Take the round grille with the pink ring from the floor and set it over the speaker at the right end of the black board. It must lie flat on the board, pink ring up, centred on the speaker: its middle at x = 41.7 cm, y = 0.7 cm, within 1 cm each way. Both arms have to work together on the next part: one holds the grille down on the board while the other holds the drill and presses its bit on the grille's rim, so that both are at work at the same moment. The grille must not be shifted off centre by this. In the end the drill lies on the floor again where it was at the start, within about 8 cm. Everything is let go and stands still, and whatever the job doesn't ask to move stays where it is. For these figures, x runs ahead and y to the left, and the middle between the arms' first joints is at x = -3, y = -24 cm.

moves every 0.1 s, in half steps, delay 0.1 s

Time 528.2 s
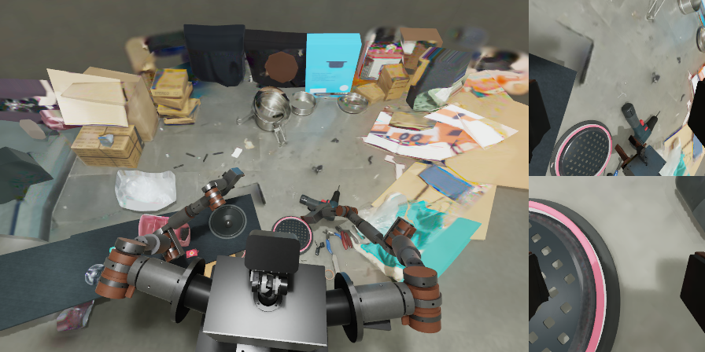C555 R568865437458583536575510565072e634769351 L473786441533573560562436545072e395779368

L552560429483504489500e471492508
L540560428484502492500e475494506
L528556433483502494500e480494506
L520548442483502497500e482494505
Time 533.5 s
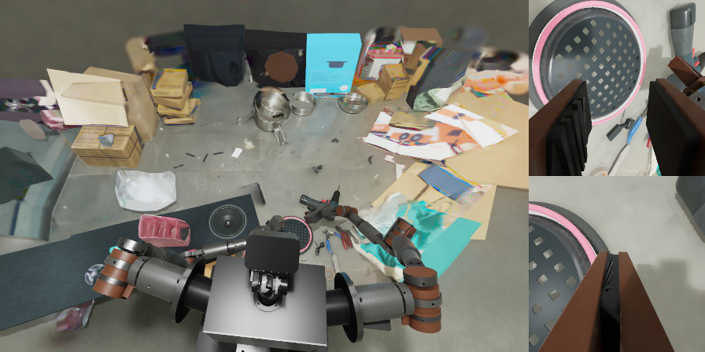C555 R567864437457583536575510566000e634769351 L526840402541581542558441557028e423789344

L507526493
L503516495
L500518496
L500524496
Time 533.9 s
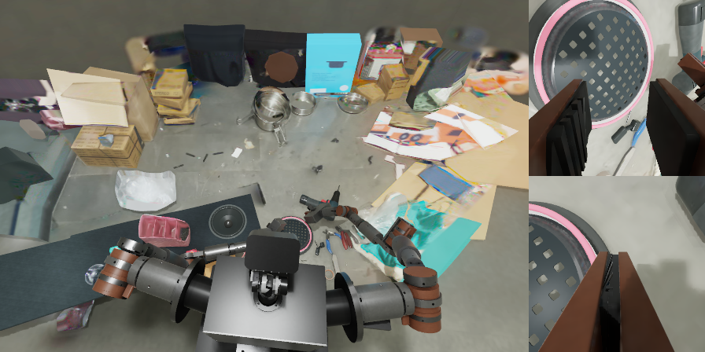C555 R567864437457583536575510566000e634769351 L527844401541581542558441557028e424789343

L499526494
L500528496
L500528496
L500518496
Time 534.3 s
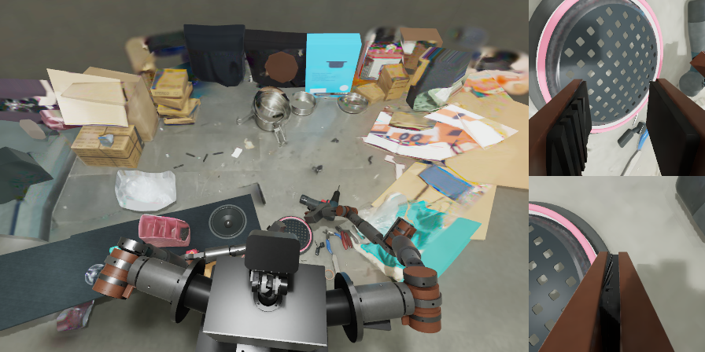C555 R567864437457583536575510566000e634769351 L527851400541581542558441557028e424789341

L500518496
Re500500500 L499512497e496500507
L498514496
L500520496
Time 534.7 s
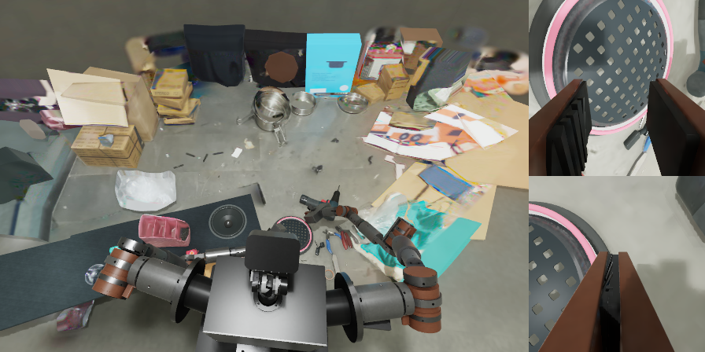C555 R567864437457583536575510566000e634769351 L527854398541581541557441557028e424790341

L500524496
Re500500500 L499512497e497500505
L498510499
L501516498
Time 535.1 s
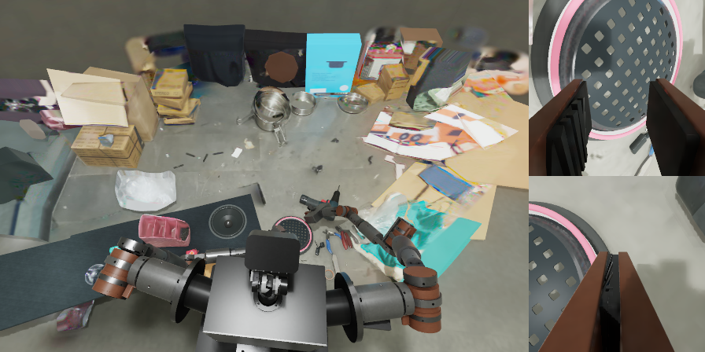C555 R567864437457583536575510566000e634769351 L528858397542581541558441557028e424790341

Re500500500 L499510497e499500502
L498506499
L501510498
Re500500500 L501508498e499500502
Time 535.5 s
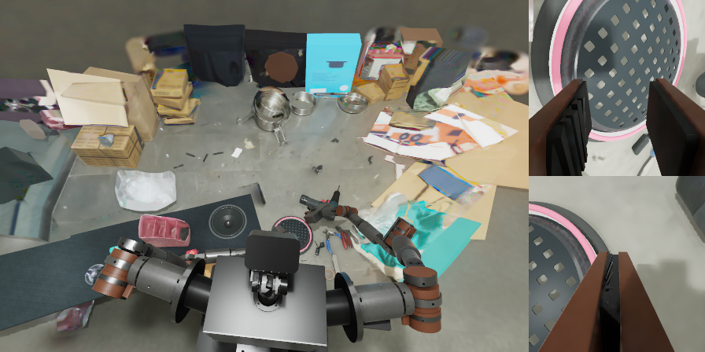C555 R567864437457583536575510566000e634769351 L527860397541581541558442557028e424789342

L498508499
L498510499
L501510498
L501510498
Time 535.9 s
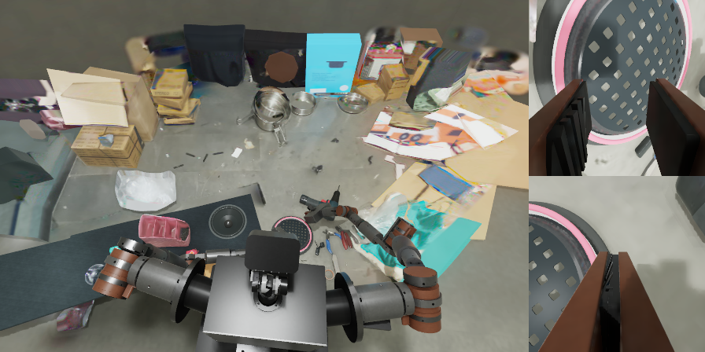C555 R567864437457583536575510566000e634769351 L527862397541581541558442557028e424789342

L501508498
Re500500500 L498504499e498500503
L500504500
L501506498
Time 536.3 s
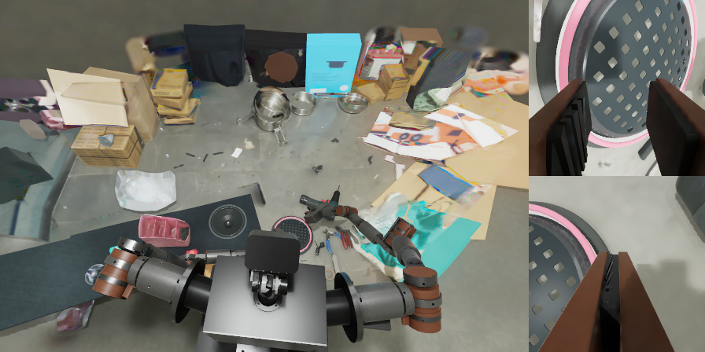C555 R567864437457583536575510566000e634769351 L527864397541581541558442557028e425789342

L501506498
L500506500
L498506499
L500504500
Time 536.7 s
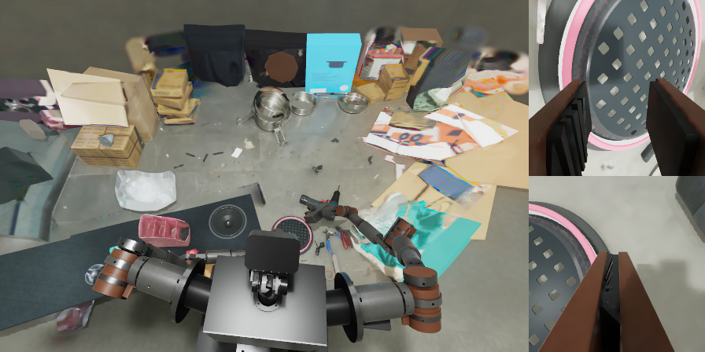C555 R567864437457583536575510566000e634769351 L527865397541581542558441557028e425789342

Re500500500 L501502498e498500503
L501502498
L500504500
L500504500
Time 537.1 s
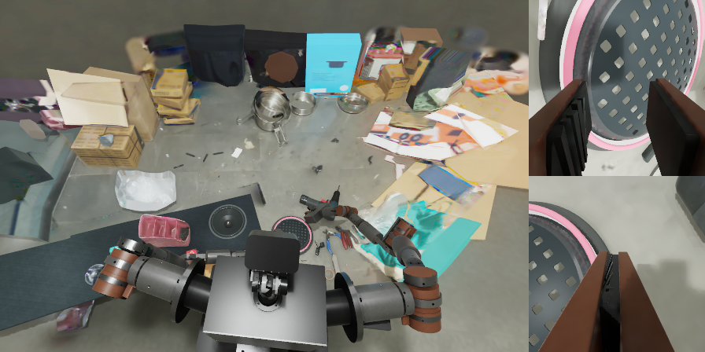C555 R567864437457583536575510566000e634769351 L527866396541581541558442557028e425789342

L500504500
L500506500
L501504498
L501504498
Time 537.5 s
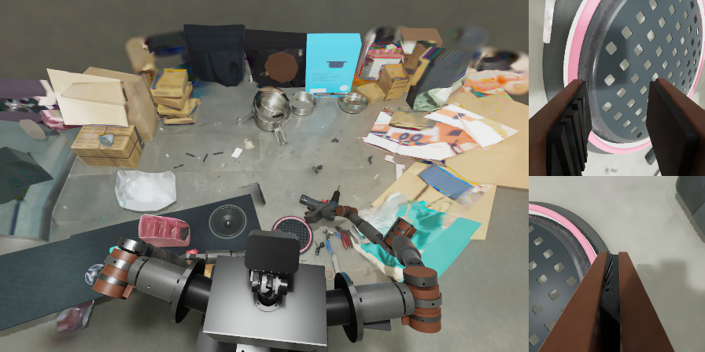C555 R567864437457583536575510566000e634769351 L527867396541581541558442557028e425789342

Re500500500 Le498500503
L500502500
L500504500
hold
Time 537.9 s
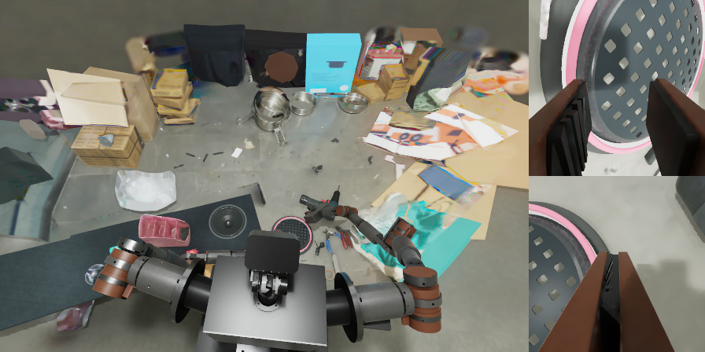C555 R567864437457583536575510566000e634769351 L527868396541581541558442557028e425789342

hold
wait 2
R503512499500502500500 L499506497500502500500
R505524496 L500514496500504500500
R504526493500504500500 L500518496
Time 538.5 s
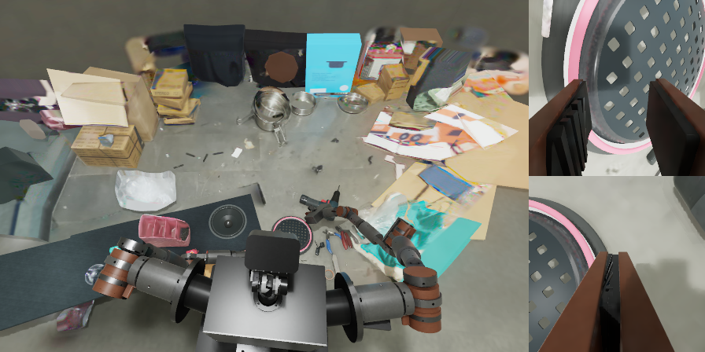C555 R568867436457583536575510565000e633770350 L527869395542581541558442557028e425789342

R502526494 L499518494500504500500
R500518496500502500500 L499512497
R500518496500504500500 L499512497
R503524495 L500514496500502500500
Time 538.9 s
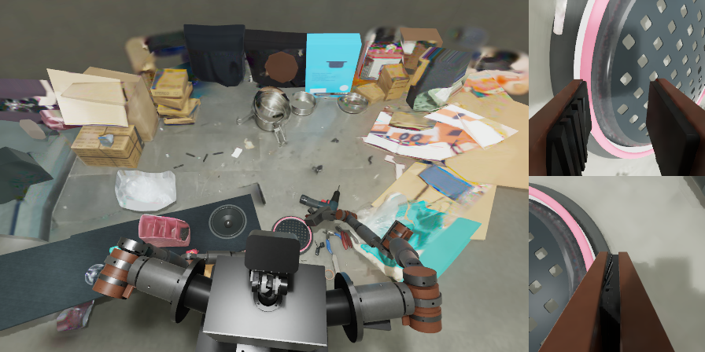C555 R569871436458583538577510563000e631772349 L527872395543581540559442555028e425789342

R503524495500502500500 L500514496500504500500
R502514497 L499510497
R500514496499502502500 L501510498
R501516498 L501512498
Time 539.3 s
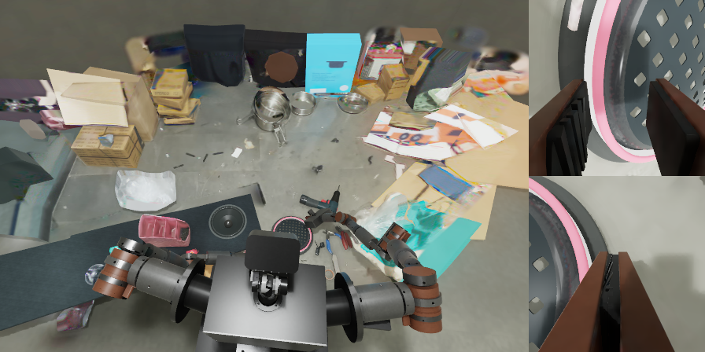C555 R570875435459583538578510562000e628773348 L527875394543581539560442554028e426789342

R499516497498504499500 L501510498500502500500
R501512498 L499508497
R501510498 L500508500
R500510500 L500508500
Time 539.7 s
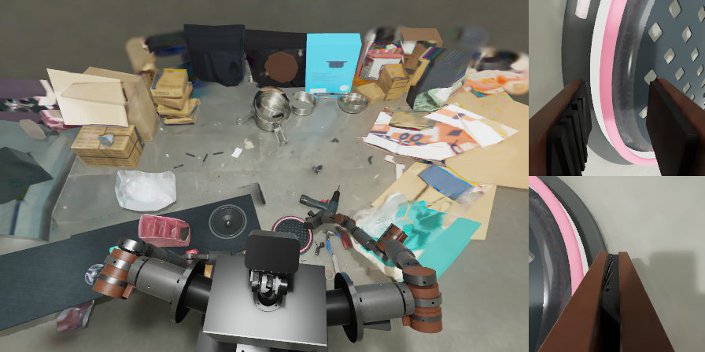C555 R570878434460583538579510561000e626774348 L527877393544581539561441553028e426789342

R495506497 L500504500
R492502495
R493500493
R494500494
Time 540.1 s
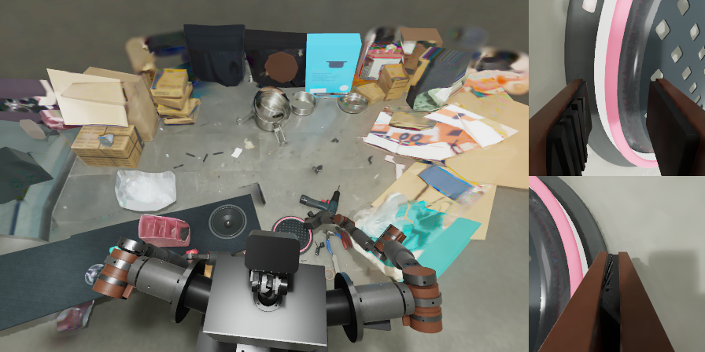C555 R569879434460583539579510560000e624774347 L527878393544581539561442553028e427788342

R496500495
R493500496
R495500497
R496500495
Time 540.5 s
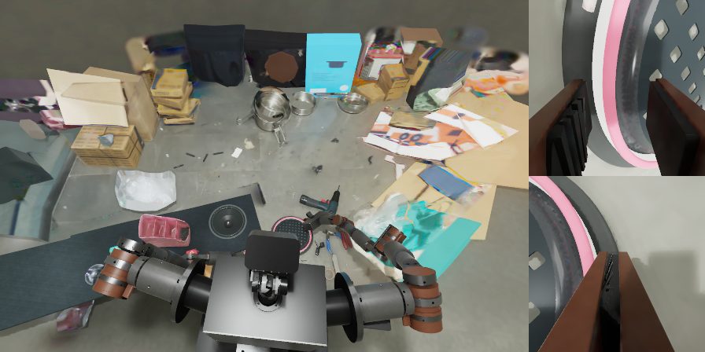C555 R567879433459583539579510560000e625775347 L527878393544581539561442553028e427788342

R496500495
R497500498
R497500498
R498500496
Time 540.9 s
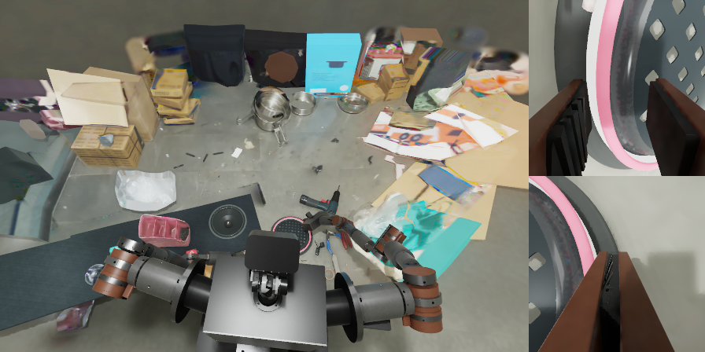C555 R567879433460583539579510560000e625775347 L527878393544581539561442553028e427788342

R498500496
R497502498
R495500497
R496500495
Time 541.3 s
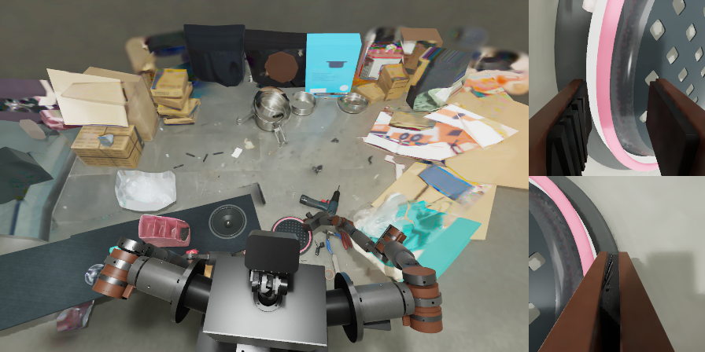C555 R567879433460583540579509560000e626775347 L527878393544581539561442553028e427788342

R496502495
R495500497
R495500497
R498500496
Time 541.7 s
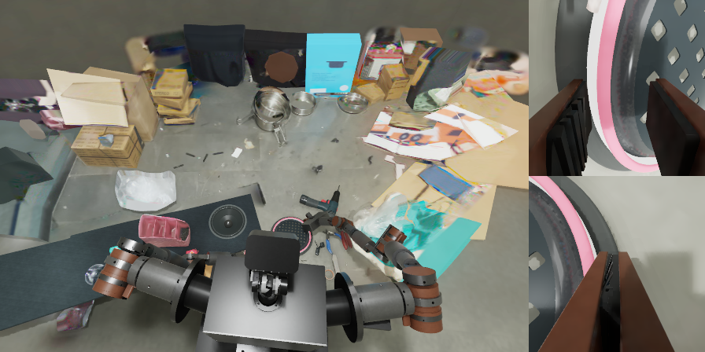C555 R567879432460583540579509560000e626775346 L527878393544581539561442553028e427788342

hold
hold
hold
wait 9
R497494498 L500492500
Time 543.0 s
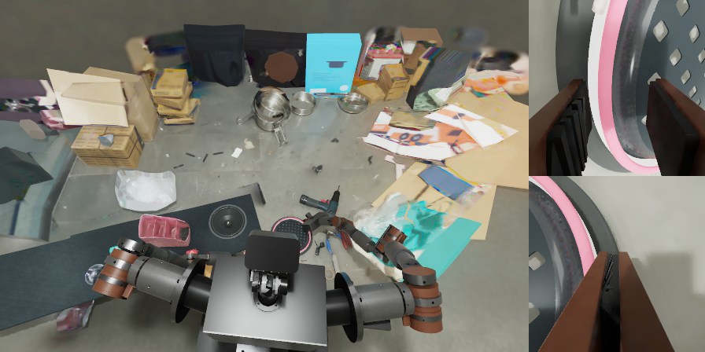C555 R567879432460583540579509560000e626775346 L527878393543581539561442553028e427788342

R498486499 L500484500
R500482500 L500482500
R500482500 L502480501
R498482499 L502480501
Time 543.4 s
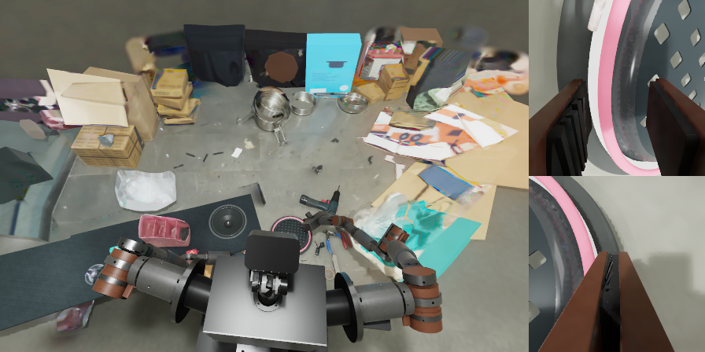C555 R566876432460583540579509560000e629774347 L526876393543582539561442555028e425789342

R500482500 L502480501
R500488500 L502490501
hold
hold
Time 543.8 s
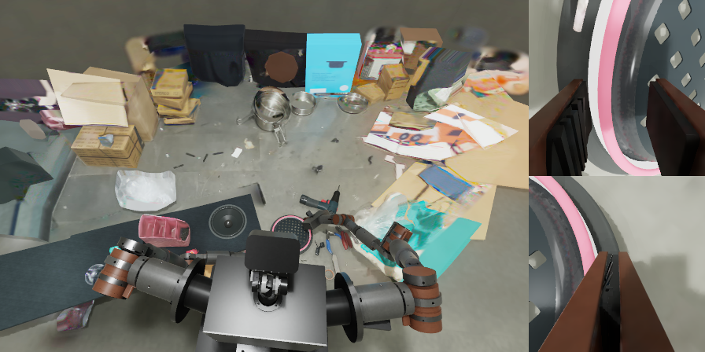C555 R566873432460583540579509560000e632772348 L526873393543582539561442555028e424789343

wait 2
R498490499 L502486504
R497478501 L502474504
R496472502497500501500 L503470507
R496472502 L505472508e500506481
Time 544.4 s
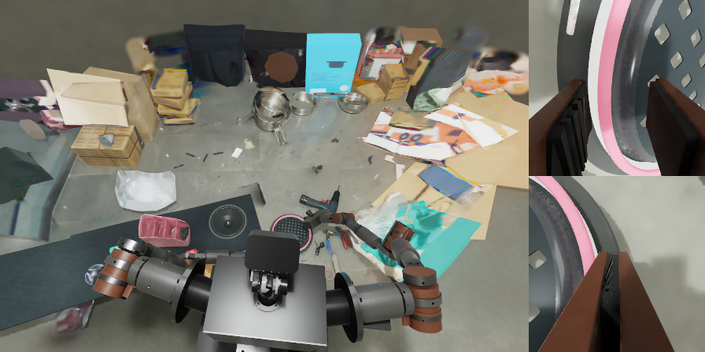C555 R566869432460583539579510560000e635771348 L526869394542582538561443555028e423789342

R497472505 L503472507e503508476
R500474504497500501500 L502472504
R500474504 L504470505
R497472505 L503470507
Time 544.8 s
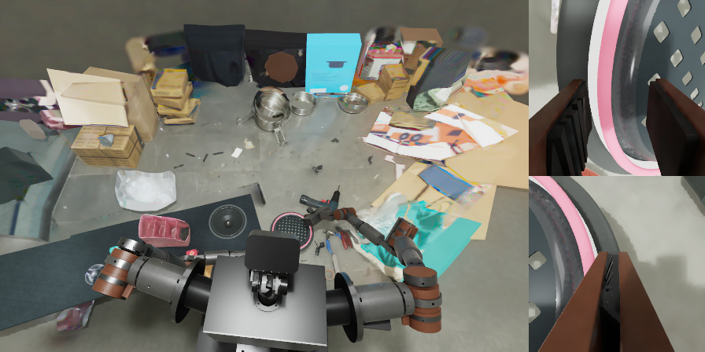C555 R566864433460584538579510560000e637768350 L526864394542582538561443554028e423790341

R498482503 L503480507
R496482502497500501500 L501480506
R496476502 L501472506e499504490
R496472507497500501500 L501470506e502504489
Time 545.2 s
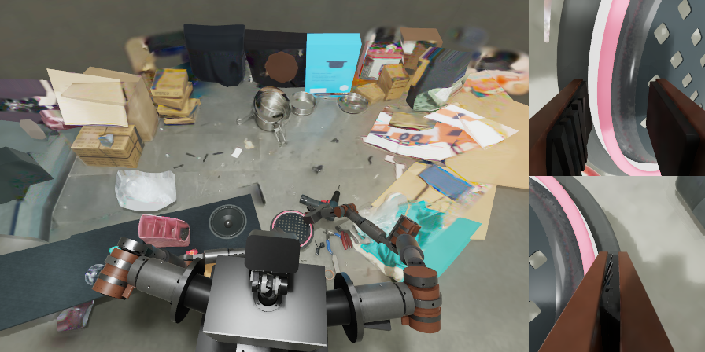C555 R566860434460584537579511560000e639766352 L526860395542582538561443554028e422790341

R495474504 L501472506
R496480502 L501478506
R496480502499500502500 L500476504
R495474504496500502500 L498472506
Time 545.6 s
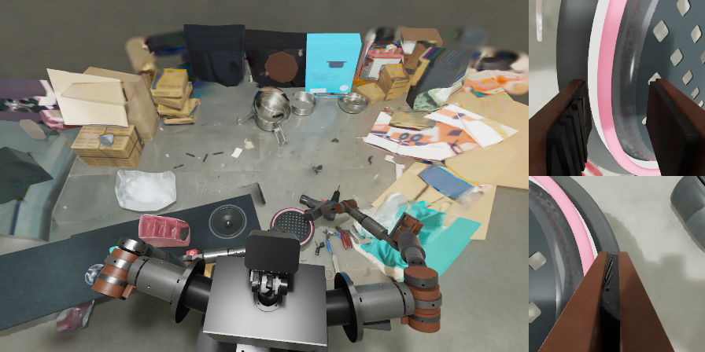C555 R565854435460584536579512561000e641763354 L525854396542582538561443555028e422790341

R495472504 L500470507
R495472504 L500470507
R493476503 L500476504
R493478503497500501500 L500474504
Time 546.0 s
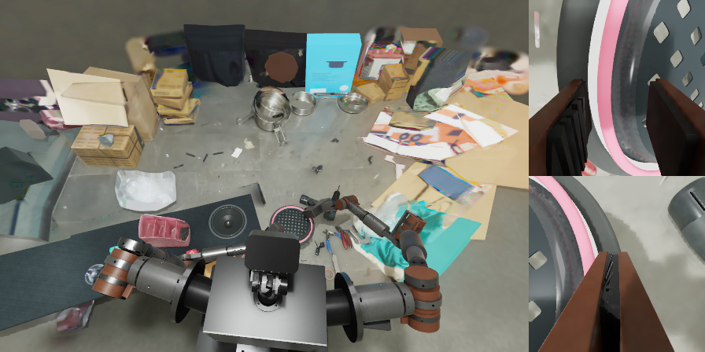C555 R565849436459585535579513561000e642761355 L525849397542582538561443555028e421790342

R493474503 L498472506
R492472505497502501500 L498470506
R493474503 L498470506
R493476503497500501500 L498472506
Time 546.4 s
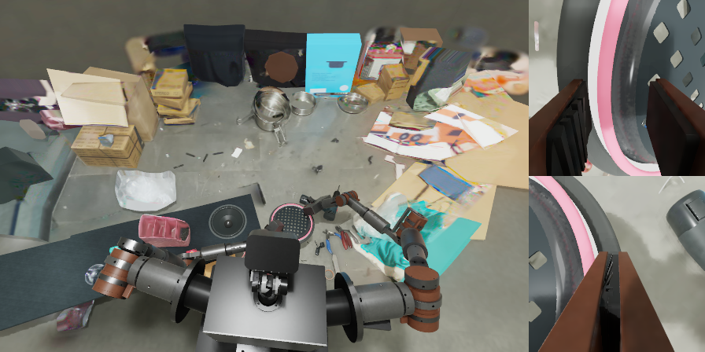C555 R564843437460585533579514560000e643758357 L524843398542582538561443555028e420790343

R491476504 L494474506e498502496
R486474503497500501500 L491474506e496502495
R485474502 L491474504
R485474502498502503500 L491474504
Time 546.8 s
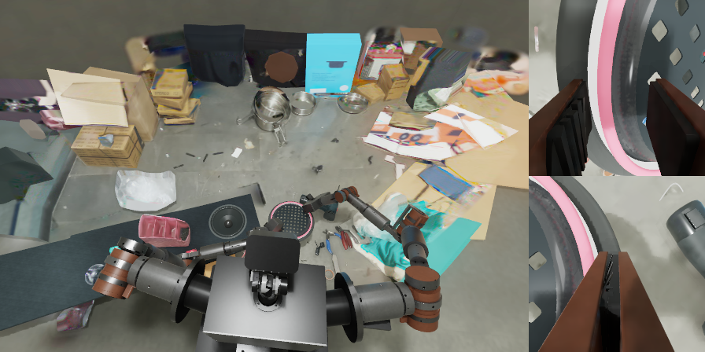C555 R562838438460586532579515560000e642756359 L523838398543582538562443554028e420790343

R481480500 L485478505500504500500
R477484500497502501500 L481482504
R475484498 L479482503
R477484500 L482484503
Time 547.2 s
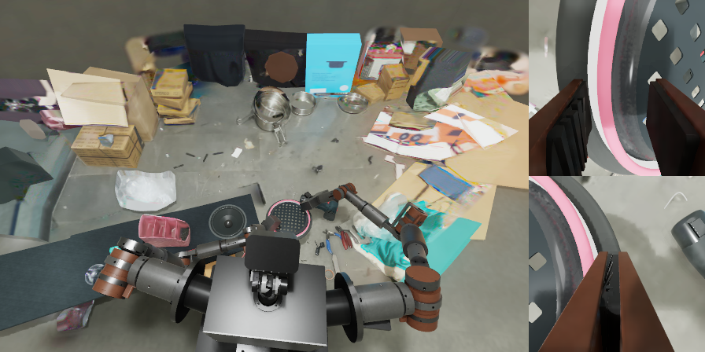C555 R559834438460586531579516559000e641755361 L519834399543582537562443554028e417790344

R476492497497500501500 L480490502
R473496495 L476494501501502498500
R470496495497502501500 L474494500e478508486
R472494496 L473496502e482508484
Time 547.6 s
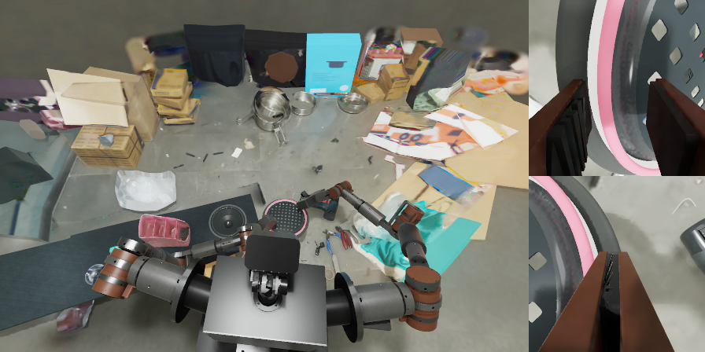C555 R554833438460586530579516559000e638754362 L514832399544582537562443553028e412791344

R476496497 L481496500500502500500
R477498495499502502500 L481496500
R473500495 L476498501503502499500
R473500495497502501500 L474500500
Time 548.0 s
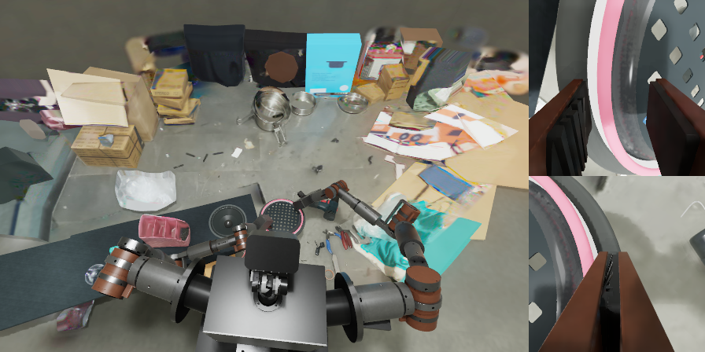C555 R549832437460587530580517558000e634754364 L509832398544582536563443553028e408792342

R471498494 L472500499500504500500e482506484
R470498495 L474498500e485506483
R472500496499502502500 L474498500
R471500494 L474498500
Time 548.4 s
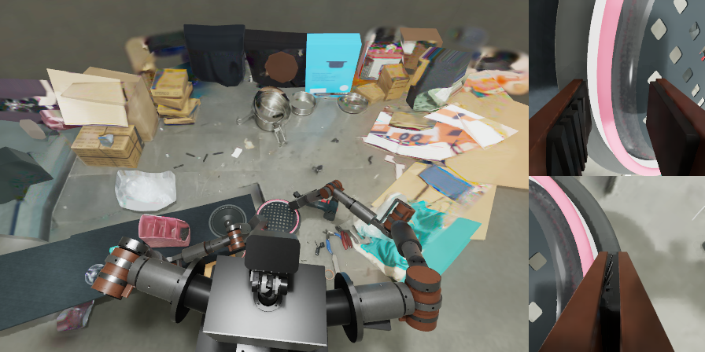C555 R543832436460587529580517557000e630755365 L503832398545582536564443552028e403793339

R471498494499502502500 L474498500
R470498495 L474500500502502501500
R471500494497502501500 L474500500
R473500495 L474498500500504500500
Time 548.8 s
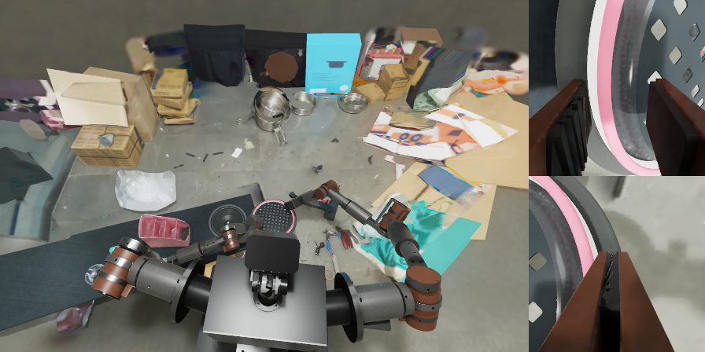C555 R538832436460587529581518556000e626755365 L497832398545582536564443551028e398794338

R470498495 L474498500e480502487
R470498495499502502500 L474498500e479504484
R471500494 L475500498
R471500494497502501500 L474498500501502498500
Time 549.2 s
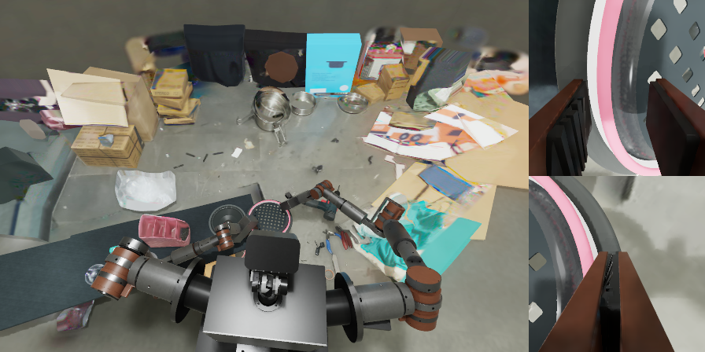C555 R532833435460587529581518555000e621755366 L491832397545582535565443551028e393794337

R473500495 L474498500
R470498495 L474500500
R470498495499502502500 L474498500502502501500
R471498494 L472498499
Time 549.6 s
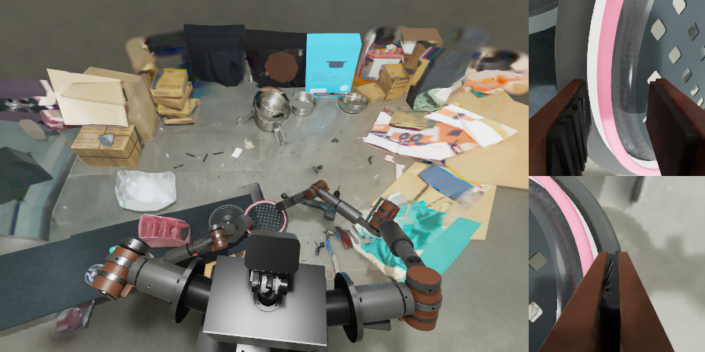C555 R527833434461587529582519555000e616755366 L485832397546582534565443550028e387794336

R473498495497502501500 L474500500500504500500
R473498495 L474500500
R470498495499502502500 L474498500
R470500495 L474500500
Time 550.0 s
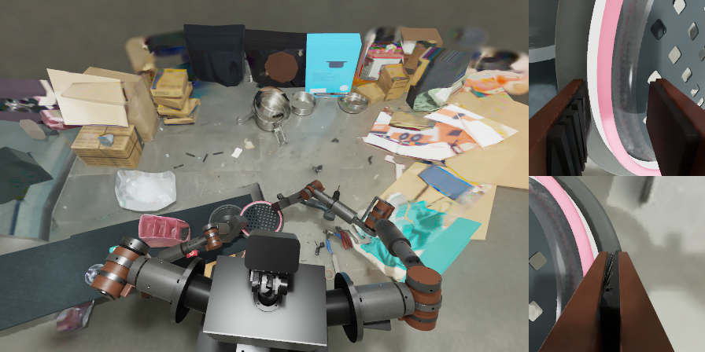C555 R522833433461588528582519554000e611755367 L479832397546582533566443549028e380792336

R471500494499502502500 L474498500503502499500e462490507
R471498494 L474498500e461488509
R471500494497502501500 L474502500
R470500495 L475502498500502500500
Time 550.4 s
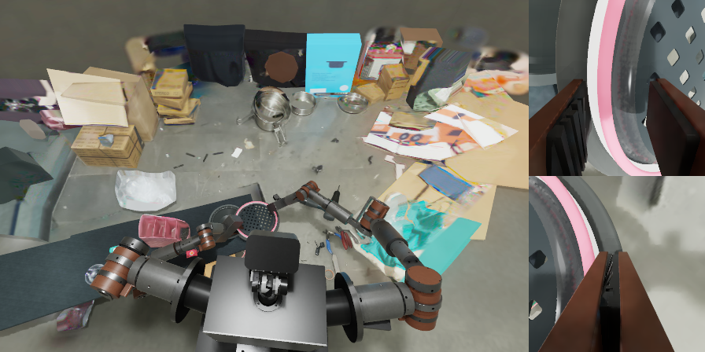C555 R516834432462588528583519553000e605755366 L472832397546582534566443548028e372790336

R470500495 L473500497
R471500494499502502500 L472500499
R477500495 L481502500500502500500
R479502496 L482502498e474488507
